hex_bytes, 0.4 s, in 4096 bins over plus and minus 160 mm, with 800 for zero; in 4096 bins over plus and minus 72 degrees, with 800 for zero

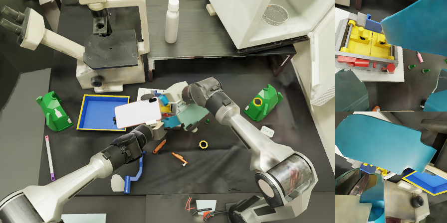R 27 724 430, -33 87 37, -75 -1 -66, 18. L 32 757 370, 35 65 67, 90 -43 -5, 11. Camera 846, 4 89 46, 100 -5 0

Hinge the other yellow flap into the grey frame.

7EE7FC7CB800800800DB9834806831800800800FFF
